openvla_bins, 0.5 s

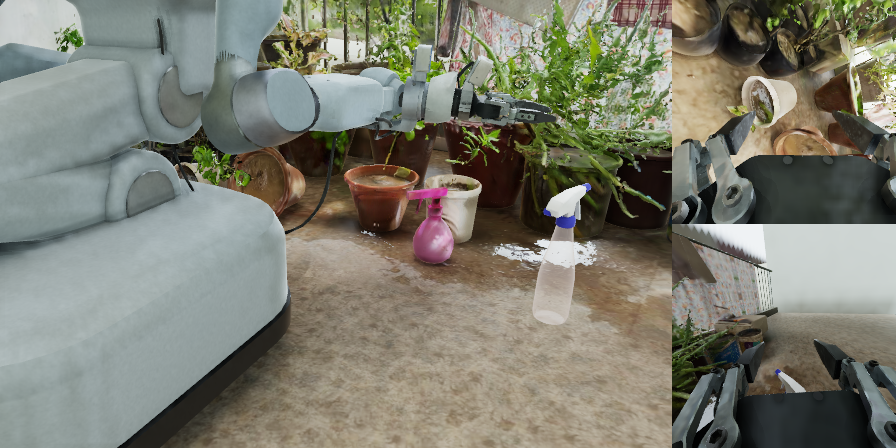R 358 -186 951, 97 16 -20, -24 37 -90, 71. L -425 -223 1502, 23 27 94, 61 -79 7, 101. Camera 588, 0 -92 -39

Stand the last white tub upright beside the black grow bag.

128 128 128 128 128 128 181 123 147 131 98 109 90 255
